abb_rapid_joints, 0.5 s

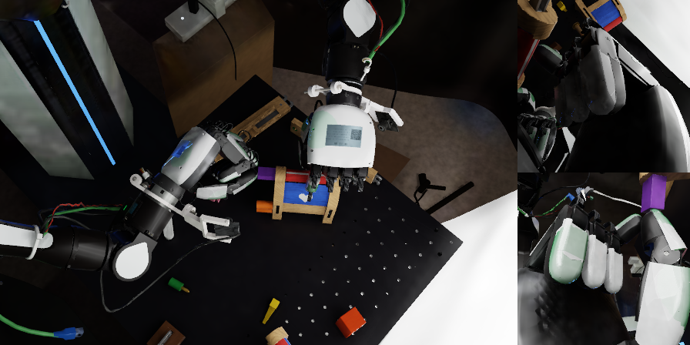R joints -37 -79 77 -57 71 -78, 394 56 122, 14 67 -73, 34 -73 -59, 0, tips 38 84 66, 38 59 69, 23 75 4, 40 72 -8, 55 70 -19. L joints 21 -58 73 79 -23 -18, 470 107 124, -28 -43 -86, 69 -71 12, 22, tips 18 -96 81, 18 -48 81, 14 -73 18, 31 -73 7, 48 -74 -3. Camera 647 -201 913, -28 30 -91, 73 68 0
T_ROB_R: MoveAbsJ [-37.5,-79.1,76.9,-57.1,71.0,-78.0], vmax, fine, tool0;
T_ROB_R: g_MoveTo 0.0;
T_ROB_R: Set_thumb [38.2,83.7,66.0];
T_ROB_R: Set_index [38.5,59.4,69.1];
T_ROB_R: Set_middle [23.1,74.5,4.2];
T_ROB_R: Set_ring [40.0,72.2,-7.7];
T_ROB_R: Set_little [55.1,70.5,-19.5];
T_ROB_L: MoveAbsJ [20.6,-58.4,73.3,79.1,-23.2,-18.2], vmax, fine, tool0;
T_ROB_L: g_MoveTo 21.9;
T_ROB_L: Set_thumb [17.7,-96.4,80.5];
T_ROB_L: Set_index [17.7,-47.6,81.4];
T_ROB_L: Set_middle [14.2,-73.1,17.6];
T_ROB_L: Set_ring [30.8,-73.5,7.4];
T_ROB_L: Set_little [47.7,-73.6,-3.0];

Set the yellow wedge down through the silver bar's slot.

T_ROB_R: MoveAbsJ [-38.5,-77.4,74.5,-56.7,71.1,-79.3], vmax, fine, tool0;
T_ROB_R: Set_thumb [38.3,83.8,66.0];
T_ROB_R: Set_index [38.5,59.2,69.2];
T_ROB_R: Set_middle [23.3,74.6,4.4];
T_ROB_L: g_MoveTo 26.9;
T_ROB_L: Set_thumb [17.7,-96.2,80.5];
T_ROB_L: Set_index [17.7,-47.9,81.3];
